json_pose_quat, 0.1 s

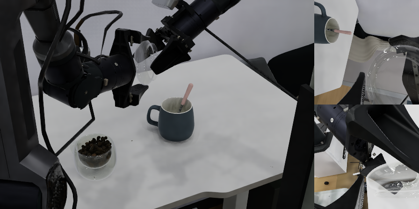R 277 4 284, -6 85 -53, 97 -7 -23, 99. L 275 17 284, 55 -80 -24, 21 -14 97, 91. Camera -435 326 669, 76 -37 -53, -43 -90 0
{"right": {"position": [0.277, 0.004, 0.284], "rotation": [0.399, -0.676, -0.552, -0.279], "gripper": 0.099}, "left": {"position": [0.275, 0.017, 0.284], "rotation": [0.598, 0.739, 0.268, 0.154], "gripper": 0.091}}

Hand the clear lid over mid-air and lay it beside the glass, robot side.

{"right": {"position": [0.276, 0.003, 0.285], "rotation": [0.398, -0.679, -0.551, -0.277], "gripper": 0.100}, "left": {"gripper": 0.050}}
